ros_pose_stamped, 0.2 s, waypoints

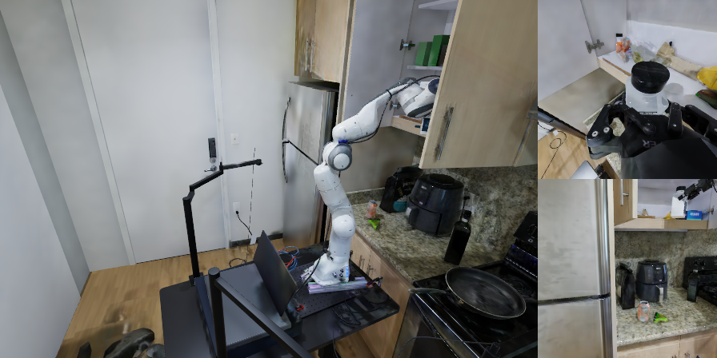R 514 26 746, 73 50 -47, 57 -82 0, 73. Camera -820 -911 1013, 38 83 -41, 91 -41 0
pose: {position: {x: 0.5136, y: 0.0256, z: 0.7463}, orientation: {x: -0.818, y: -0.254, z: -0.493, w: 0.153}}
gripper: {position: 0.0734}

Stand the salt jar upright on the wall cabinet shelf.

pose: {position: {x: 0.5242, y: 0.0210, z: 0.7541}, orientation: {x: -0.819, y: -0.248, z: -0.495, w: 0.151}}
gripper: {position: 0.0333}
